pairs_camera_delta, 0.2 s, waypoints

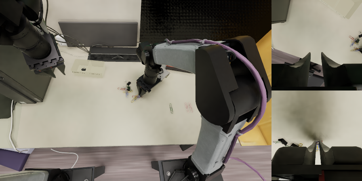R 30 15 600, -5 49 87, 66 67 -34, 8. L -254 -61 399, -22 14 96, 89 -36 26, 27. Camera 544, 5 -49 -87

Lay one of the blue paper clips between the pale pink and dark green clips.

R: position x=+0 y=-12 z=-13 rotation rx=+0.2 ry=+1.1 rz=-1.3 grip=-6 | L: position x=+0 y=+0 z=+0 grip=-1
